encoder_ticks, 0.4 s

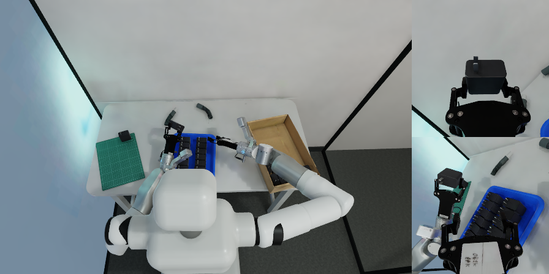R joints 68 69 -87 -112 115 12 7, 461 -82 205, 51 80 -31, 50 -57 -66, 68. L joints -2 20 30 -98 42 3 28, 520 115 210, 90 -18 38, 21 -60 -77, 56. Camera -164 -40 1218, 53 0 -85, 0 -100 0
2824,2832,1063,777,3356,2180,2127,68,2023,2275,2388,930,2528,2083,2370,56

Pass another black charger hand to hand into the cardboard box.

2771,2776,1103,703,3451,2031,2020,70,1980,2280,2425,922,2587,2100,2342,42
